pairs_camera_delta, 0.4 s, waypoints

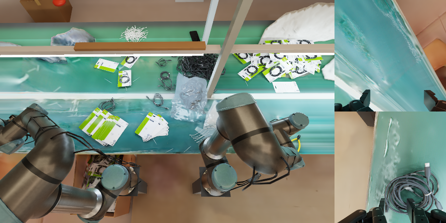R 629 174 1041, 13 44 89, -15 -88 45, 39. L -837 89 920, -40 14 91, -58 73 -37, 88. Camera 1089, -1 -46 -89

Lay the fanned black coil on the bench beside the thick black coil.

R: position x=-81 y=-135 z=+23 rotation rx=+0.8 ry=-9.1 rz=-20.4 grip=+1 | L: position x=+0 y=+0 z=+0
